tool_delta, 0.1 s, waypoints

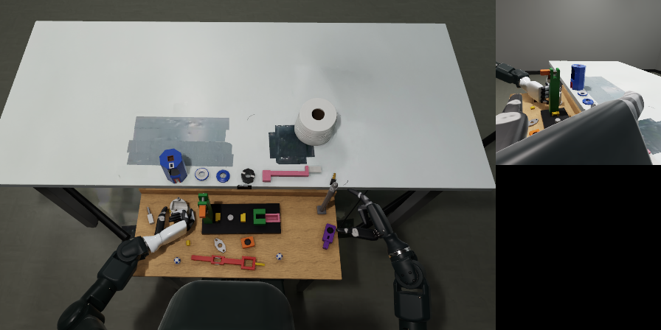R 259 947 334, -94 -2 34, 34 -8 94, 97, tips -13 46 193, -3 161 188, -19 101 133, -40 110 125, -61 122 120. L -231 1182 410, -6 54 84, 98 17 -4, 76, tips 61 68 157, 54 174 156, 50 112 118, 72 114 107, 94 120 97. Camera 1145, 0 90 44, 100 0 0

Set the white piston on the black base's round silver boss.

R500500500499500500500 L502501500499501501461t500510503i500493501
